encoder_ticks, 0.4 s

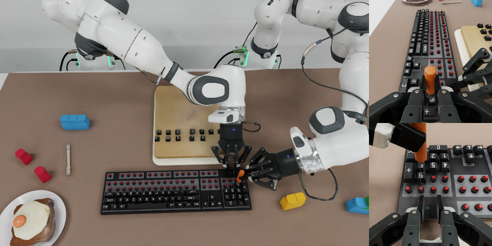R joints 18 62 46 -72 -100 122 97, 650 157 29, 74 0 -67, 0 -100 0, 22. L joints 45 79 -81 -90 23 128 76, 701 176 103, 1 -84 -54, -100 0 -1, 14. Camera 1059 -31 876, -58 4 -81, 4 100 2
2254,2752,2575,1230,906,3434,3154,22,2558,2949,1131,1026,2311,3508,2909,14

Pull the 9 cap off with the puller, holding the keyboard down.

2258,2763,2575,1242,902,3434,3152,22,2563,2943,1134,1019,2309,3509,2908,0
